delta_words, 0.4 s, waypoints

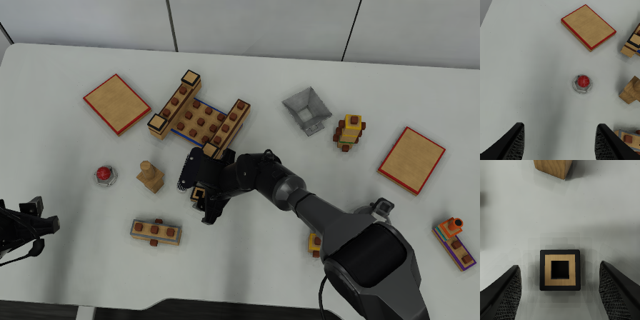R -75 914 329, -48 87 13, 26 0 97, 57. L -336 688 225, -3 73 68, 100 -1 6, 51. Camera 943, 0 92 40, 100 0 0

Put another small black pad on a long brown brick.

R left 6 down 14 away 2 tipaway 0 open 1 L right 0 tipaway 0 open 1
